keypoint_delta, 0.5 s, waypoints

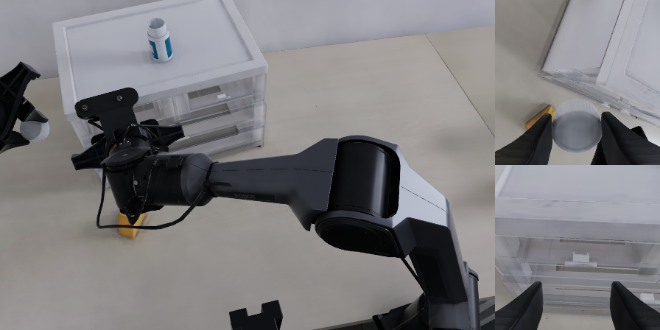R -198 532 428, -29 57 77, 93 -1 36, 49. L -314 454 380, 15 85 51, 64 -47 60, 34. Camera 730, 0 82 57, 100 0 0

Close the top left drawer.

R501495500508499505501498500 L501500500476516479520484520
